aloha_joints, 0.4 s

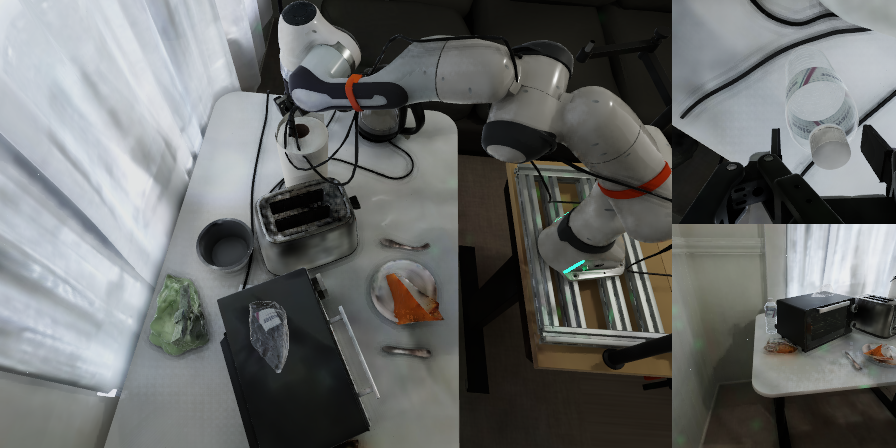R joints -3 50 -26 -66 16 119 24, 738 -286 189, 7 -13 -99, 77 64 -3, 60. Camera 597 503 1099, 2 -45 -89, -100 -7 1
[-0.054, 0.878, -0.459, -1.146, 0.271, 2.073, 0.415, 0.69]

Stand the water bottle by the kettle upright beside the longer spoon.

[-0.062, 0.887, -0.451, -1.139, 0.290, 2.098, 0.411, 0.09]
